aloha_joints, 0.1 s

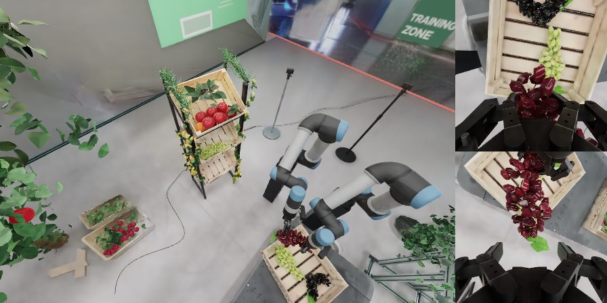R joints -173 -80 113 -142 -82 -108, 551 -12 457, 30 17 -94, 85 41 34, 85. L joints -204 -71 117 -136 -90 -106, 521 165 327, 0 0 -100, 99 -14 0, 46. Camera 988 -97 1559, -45 -41 -79, -67 74 0
[-3.556, -1.240, 2.042, -2.370, -1.571, -1.845, 0.54, -3.016, -1.397, 1.971, -2.471, -1.435, -1.877, 1.00]

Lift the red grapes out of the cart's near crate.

[-3.563, -1.240, 2.036, -2.365, -1.569, -1.868, 0.07, -3.016, -1.397, 1.971, -2.471, -1.435, -1.877, 1.00]
